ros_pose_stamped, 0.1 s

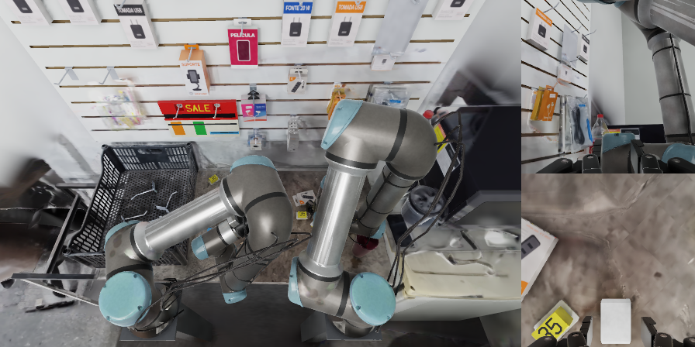R 368 -272 43, -1 0 -100, -71 -71 0, 52. L 302 -94 347, 40 -86 31, -91 -42 0, 33. Camera -128 -32 1162, 55 0 -83, 0 -100 0
right_pose: {position: {x: 0.3682, y: -0.2717, z: 0.0434}, orientation: {x: -0.924, y: 0.383, z: 0.004, w: 0.000}}
right_gripper: {position: 0.0523}
left_pose: {position: {x: 0.3022, y: -0.0940, z: 0.3471}, orientation: {x: 0.494, y: -0.318, z: 0.681, w: 0.436}}
left_gripper: {position: 0.0325}

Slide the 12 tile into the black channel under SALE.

right_pose: {position: {x: 0.3689, y: -0.2718, z: 0.0623}, orientation: {x: -0.924, y: 0.383, z: 0.003, w: 0.000}}
right_gripper: {position: 0.0525}
left_gripper: {position: 0.0320}
